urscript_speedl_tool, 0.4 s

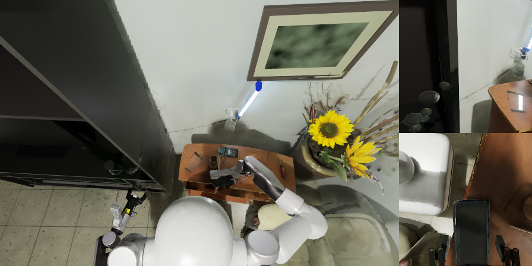R 126 1184 265, -34 94 -4, -13 -1 99, 69. L -345 1079 188, 30 25 92, 95 -3 -30, 69. Camera 1223, -2 90 44, 100 2 0

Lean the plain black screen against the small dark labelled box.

speedl(in_tool([0.000, -0.001, 0.019, 0.01, 0.00, -0.02]), a=5) # right
rq_move(21) # right
speedl(in_tool([0.000, 0.000, 0.000, 0.00, 0.00, 0.00]), a=5) # left
rq_move(0) # left
